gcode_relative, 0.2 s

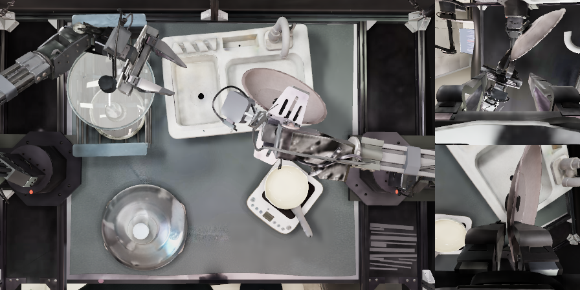R 118 -146 249, 27 -11 -96, 88 -38 29, 3. L 201 79 259, -40 -91 -6, 91 -40 -8, 55. Camera 48 -4 959, 2 -1 -100, 0 -100 1

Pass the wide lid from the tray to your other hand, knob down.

T1 G91 G1 X-0.5 Y11.8 Z19.7 A4.5 B8.1 C-10.9 S0.0
